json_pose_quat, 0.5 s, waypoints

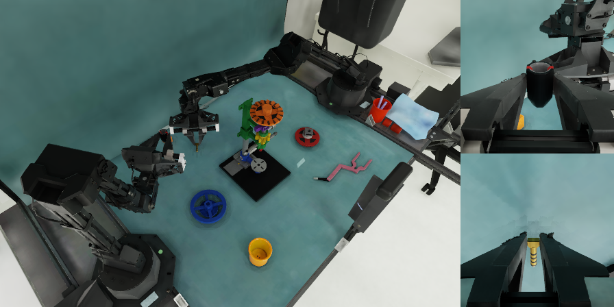R 203 86 39, -8 6 -100, -64 -77 0, 9. L 195 201 162, 63 -78 1, -78 -63 0, 22. Camera -332 450 824, 43 -42 -80, -69 -72 0
{"right": {"position": [0.203, 0.086, 0.039], "rotation": [0.015, -0.939, 0.339, 0.047], "gripper": 0.009}, "left": {"position": [0.195, 0.201, 0.162], "rotation": [0.308, 0.633, -0.303, 0.642], "gripper": 0.022}}

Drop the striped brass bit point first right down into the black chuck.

{"right": {"position": [0.231, 0.005, 0.148], "rotation": [0.035, -0.949, 0.260, -0.176], "gripper": 0.000}, "left": {"position": [0.195, 0.201, 0.163], "gripper": 0.007}}
